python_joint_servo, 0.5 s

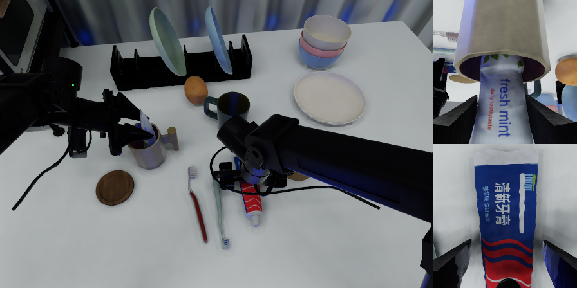R joints 34 116 82 -49 6 40, 338 -99 13, 18 0 -98, -9 -100 -1, 69. L joints -6 119 100 -49 48 -118, 452 121 127, 13 -76 -63, 98 18 -2, 47. Camera 82 15 598, 54 -7 -84, -14 -99 0
right.servo_j([0.602, 2.019, 1.428, -0.853, 0.096, 0.691])
right.gripper.move(0.069)
left.servo_j([-0.110, 2.076, 1.753, -0.849, 0.836, -2.062])
left.gripper.move(0.047)

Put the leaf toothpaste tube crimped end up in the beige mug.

right.servo_j([0.577, 2.055, 1.483, -0.870, 0.093, 0.668])
left.servo_j([-0.110, 2.076, 1.752, -0.849, 0.835, -2.062])
left.gripper.move(0.001)
